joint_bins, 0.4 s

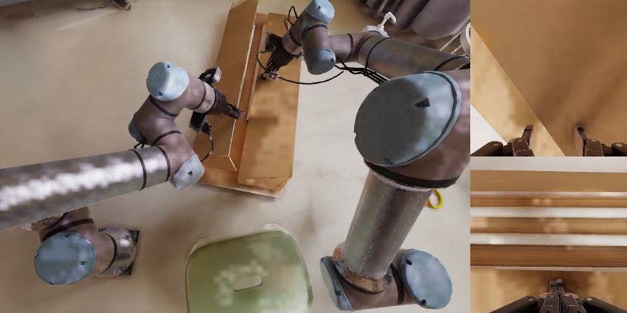R joints 99 -53 83 -128 -66 108, 680 -75 84, 5 41 -91, 99 -13 0, 0. L joints 37 -82 123 -164 -91 -21, 455 31 166, 32 -44 -84, 57 80 -21, 50. Camera 76 1 756, 35 4 -94, 5 -100 -2

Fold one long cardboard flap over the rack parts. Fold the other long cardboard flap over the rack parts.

128 128 128 128 128 128 0 118 138 130 117 143 127 145
